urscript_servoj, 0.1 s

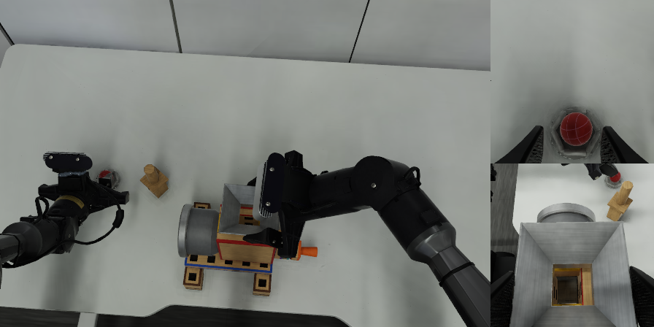R joints 29 91 -72 44 58 -78, 257 -8 244, 1 69 -72, 100 -1 0, 79. L joints 1 99 -27 0 -23 1, 357 308 55, 71 0 -71, 0 -100 -1, 40. Camera 28 -14 943, 40 4 -92, 9 -100 0
servoj([0.5143, 1.5945, -1.2488, 0.7626, 1.0209, -1.3632]) # right
rq_move(54) # right
servoj([0.0090, 1.7234, -0.4690, -0.0005, -0.4052, 0.0229]) # left
rq_move(152) # left

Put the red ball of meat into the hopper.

servoj([0.5135, 1.5915, -1.2334, 0.7845, 1.0316, -1.3810]) # right
rq_move(160) # right
rq_move(151) # left
